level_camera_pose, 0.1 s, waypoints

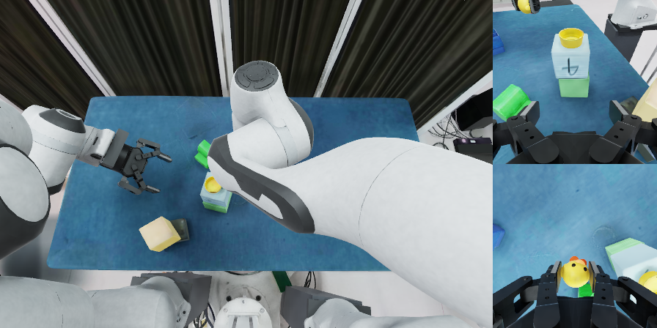R 16 681 289, 0 100 1, -61 1 -79, 33. L -231 729 248, 79 58 -21, -25 0 -97, 85. Camera 870, 0 93 36, 100 0 0
R504670322500600501439501421033 L442682312579558479475500403085

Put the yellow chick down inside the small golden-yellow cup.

R495665313500600499438499422000 L442682312579557479474500403085
